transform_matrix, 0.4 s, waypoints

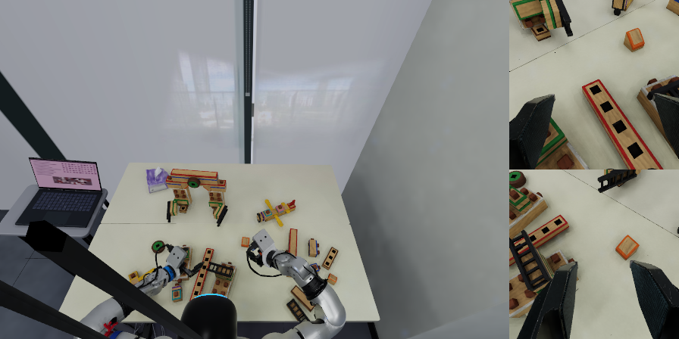R 323 -95 175, 58 56 -59, 66 -75 -7, 40. L 327 121 114, 69 -58 -44, -64 -77 0, 79. Camera -62 -68 1000, 68 -4 -73, -3 -100 2
right matrix: 0.480 0.660 0.578 0.323 0.352 -0.749 0.562 -0.095 0.804 -0.066 -0.591 0.175; gripper: 0.040
left matrix: 0.338 -0.643 0.687 0.327 -0.286 -0.766 -0.576 0.121 0.897 -0.002 -0.443 0.114; gripper: 0.079

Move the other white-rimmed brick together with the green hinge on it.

right matrix: 0.515 0.250 0.820 0.321 0.083 -0.967 0.242 -0.211 0.853 -0.057 -0.518 0.168; gripper: 0.041
left matrix: 0.473 -0.235 0.849 0.327 -0.118 -0.972 -0.203 0.173 0.873 -0.004 -0.487 0.099; gripper: 0.080
